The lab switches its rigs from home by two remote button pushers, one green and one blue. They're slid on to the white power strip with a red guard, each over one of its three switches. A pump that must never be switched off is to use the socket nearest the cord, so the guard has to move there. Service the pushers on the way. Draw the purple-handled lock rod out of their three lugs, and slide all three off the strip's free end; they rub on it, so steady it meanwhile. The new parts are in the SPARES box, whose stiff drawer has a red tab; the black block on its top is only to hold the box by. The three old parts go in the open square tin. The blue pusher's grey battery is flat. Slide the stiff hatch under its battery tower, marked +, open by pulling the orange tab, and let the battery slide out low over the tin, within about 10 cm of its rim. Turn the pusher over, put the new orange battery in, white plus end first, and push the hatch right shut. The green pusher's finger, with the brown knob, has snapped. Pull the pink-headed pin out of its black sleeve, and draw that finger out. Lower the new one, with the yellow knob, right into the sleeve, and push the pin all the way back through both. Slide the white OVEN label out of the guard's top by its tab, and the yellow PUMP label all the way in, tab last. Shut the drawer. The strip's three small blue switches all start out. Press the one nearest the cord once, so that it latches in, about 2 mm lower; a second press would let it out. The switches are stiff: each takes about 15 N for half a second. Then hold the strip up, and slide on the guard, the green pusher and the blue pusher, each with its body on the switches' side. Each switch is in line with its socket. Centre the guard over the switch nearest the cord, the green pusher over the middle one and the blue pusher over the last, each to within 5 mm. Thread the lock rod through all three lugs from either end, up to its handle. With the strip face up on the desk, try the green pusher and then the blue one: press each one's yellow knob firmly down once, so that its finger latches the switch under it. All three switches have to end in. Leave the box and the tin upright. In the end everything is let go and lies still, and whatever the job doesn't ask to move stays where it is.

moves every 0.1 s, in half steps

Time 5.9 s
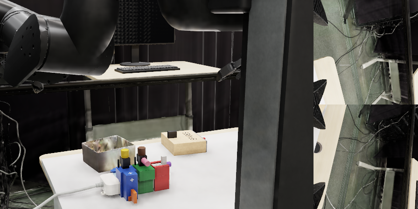C512 R554552572447559561576502565093e596510448 L406551506491558581599497513093e469511393

R493504487498494498460 L511504491498506502500
R486508475498490494460 L519510483494512502500
R472516446497478488460 L545522461488528505500e455480434
R458522421495468484461e577478492 L562530445485540507500e442468413
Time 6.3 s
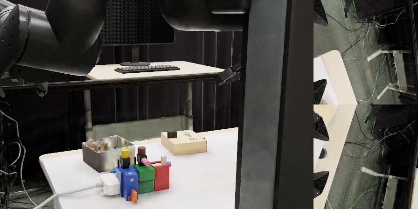C512 R550554565444563554569499572051e601508447 L412553501501561579600500500093e464508385

R450528398494458479476e590470497 L578544422481552511500
R445534381492452475486 L593548415479560510500
R437536377492450479495 L597550411481562509500
R435532379493448481500 L597550411484562505500
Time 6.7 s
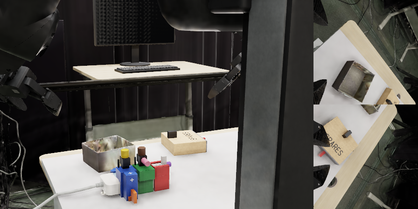C512 R540560545441573535545494589033e614503448 L428560487524570567593504463093e455500370

R437534379495448484500 L593552409486562503500
R437532379495446488500 L591550409490562501500
R439534377493446491500 L578544422492552499500
R439532381493446491500 L563538435494544498500
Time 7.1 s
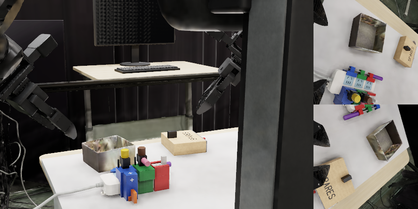C512 R526567518440580505503496600033e621500454 L448570469550574545566501425093e446493364

R444530387494448494500 L541524461498528498500
R444526395494452498500 L520516477498514500500
R460524419494464498500 L509506491498506500500
R470516442496472500500 L502502496
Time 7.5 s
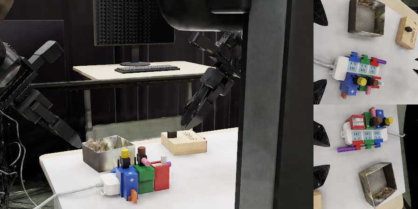C512 R516572498443581484473500596033e620500460 L452573465554575539558500419093e444491364

R486510471500484500500
R495506490
hold
hold
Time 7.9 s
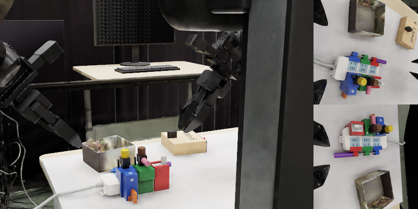C512 R515573496444581481468500595033e619500462 L452573465554575539558500419093e444491364

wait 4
R492512497500498494500 L510510499500504502500
R486522493503496486500 L518522497500508504500
R469538486508492479500 L540544495497516508500
R459552481510490473500 L555562492495522510500
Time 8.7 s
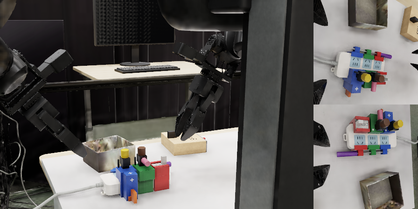C512 R512580495456588484466500594033e612503465 L457579463553578533551501414093e444493366

R458548477508490477500 L563564493493524510500
R463540479506490480500 L557562494493522510500
R481522489503494488500 L540538499498514504500
R490506495 L524520500500508500500
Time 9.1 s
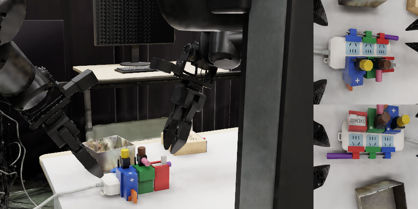C512 R506586492467593486461500592033e601506469 L466590462553582523539500408093e444496371

L508508501
L504502502
hold
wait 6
R498504498 L504504502
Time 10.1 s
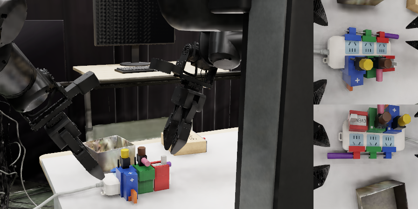C512 R506587492467593486461500592033e600506469 L467591462553582522539500408093e445497372

R496510498 L506508504
R494520496 L512516505
R490526495 L515524507
R490530493 L521530508
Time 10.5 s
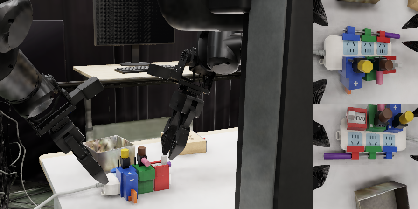C512 R505591491467593486461500592033e599507468 L469594463553582523539500408093e446498374

R488532495 L523530510
R492526495 L519526507
R494518498 L516520505
R496510500 L508512503
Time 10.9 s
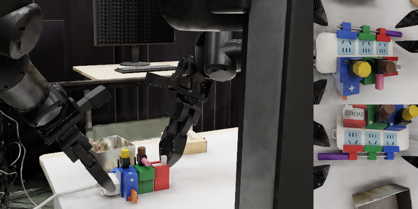C512 R503595491467593485461501592033e596508467 L472599464553582522539500408093e448501377

R498506500 L504506502
R498502500500500500467 L500502502500498502460
R500500500500500500467 L502502500500498502460
R500500500500500500477 L504500498500500500460
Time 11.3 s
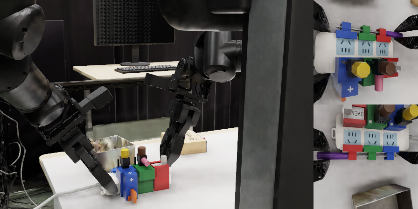C512 R503596491467593485461501592013e596508467 L473600465552582523539501408070e448501377

R500500500500500500488 L502500496498500500460
R500500500500500500488 L500500498498500500460
R500500500500500500488 L500500498500500500460
L500500498500500498460
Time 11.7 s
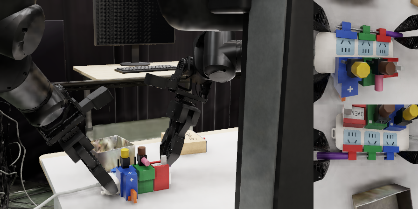C512 R503596491467593485461501592013e596508467 L473600465552582523539500408069e448501377

hold
hold
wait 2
R502500500
R506498502
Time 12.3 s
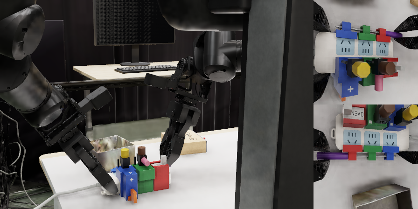C512 R503596491467593485461501592014e596508467 L473600465553582523539500408069e448501377

R515498507500500498490
R523498510
R535498515500500496490
R545498517
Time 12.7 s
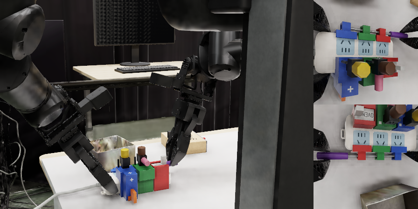C512 R508595493469594485461501592014e600507468 L473600465553582523539500408069e448501377

R552498524
R560500525
R562500525
R560500525
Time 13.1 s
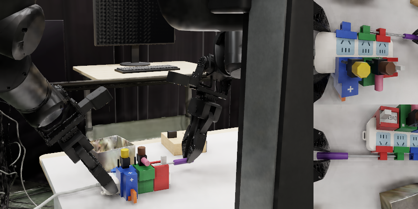C512 R519595497469594485460502592014e607504469 L473600465553582523539500408069e448501377

R556496524
R554490524
R555484518502504500490
R559482515502506500490
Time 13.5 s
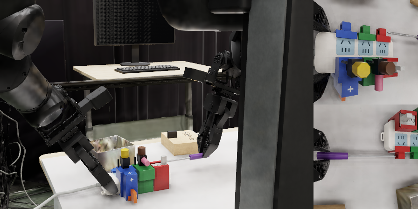C512 R531593502469594486462501593014e618499469 L473600465553582523539500408069e448501377

R582490506502512498490
R600498504502516496490
R620510499500520496490
R630516502500522496490
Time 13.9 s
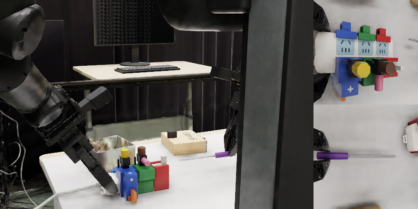C512 R551593503469595491474501596014e630491464 L473600465553582523539500408069e448501377

R632520502500522494490
R622518501500522496490
R598520499500516496490
R576522500500512496490
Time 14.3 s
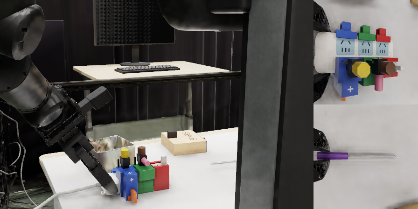C512 R572596504470595495486501599014e640483458 L473600465553582523539500408069e448501377

R538518499500506498490
R520514500
R506508500
R502504502
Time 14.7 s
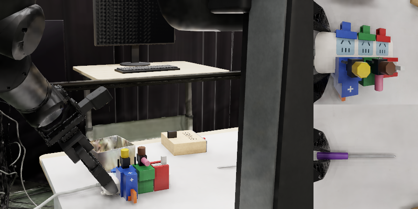C512 R576599503470595495488501599014e640482457 L473600465553582523539500408069e448501377

R500502502502500500519
R500500502502500500519
R500500502500500500517
R500500500500500500507
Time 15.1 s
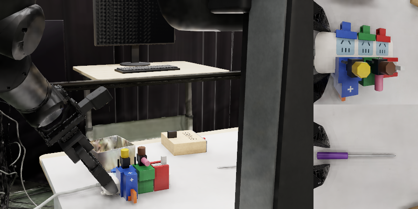C512 R576599504470595496488501599031e640483457 L473600465553582523539500408069e448501377

hold
hold
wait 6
R504492500
R506486500
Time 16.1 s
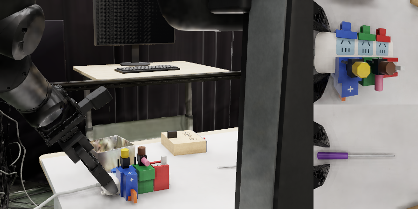C512 R576598504470595496488500599031e640482456 L473600465553582523539500408069e448501377

R506470500
R506458498
R483454489498496504529
R462458477497494508529
